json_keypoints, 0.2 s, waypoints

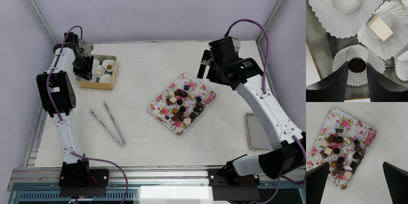R 327 -216 258, 68 -9 -72, -24 -96 -10, 87. L 489 350 45, 32 -11 -94, -17 -98 6, 28. Camera -171 0 948, 49 2 -87, 0 -100 -2
{"right": {"points": [244.8, -204.8, 344.8, 339.8, -164.4, 263.4, 313.7, -267.9, 252.3]}, "left": {"points": [450.4, 363.2, 157.4, 485.1, 325.9, 46.1, 493.1, 373.6, 43.2]}}

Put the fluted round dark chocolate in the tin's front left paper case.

{"right": {"points": [244.8, -204.8, 344.8, 340.0, -164.2, 263.6, 313.9, -267.8, 252.3]}, "left": {"points": [450.6, 364.2, 143.5, 482.6, 329.2, 31.3, 489.6, 370.6, 28.2]}}
